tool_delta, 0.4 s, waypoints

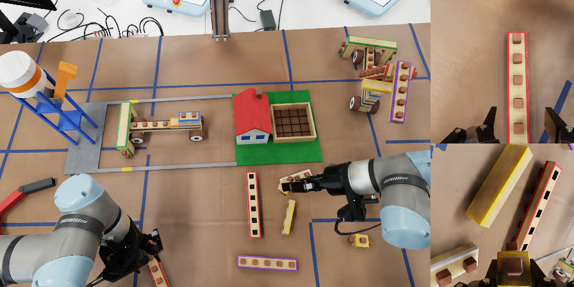R 163 754 205, -73 68 9, -66 -66 -35, 32. L -213 765 11, 20 91 -37, -88 1 -47, 52. Camera 828, -5 91 41, 100 5 0

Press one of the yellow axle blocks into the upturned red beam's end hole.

R470524536492500429468 L500500500500500500499
